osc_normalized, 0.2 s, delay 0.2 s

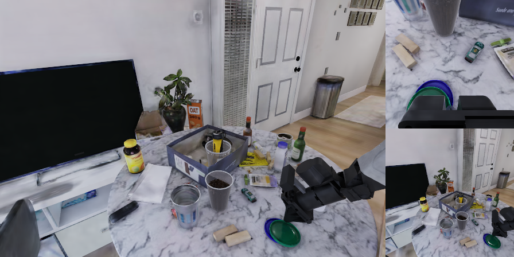R 364 100 24, 64 19 -75, 29 -96 1, 0. Camera 255 596 572, 67 -61 -43, -70 -72 -6

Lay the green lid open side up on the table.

[0.036, -0.059, 0.110, -0.004, 0.010, 0.004, 1.00]
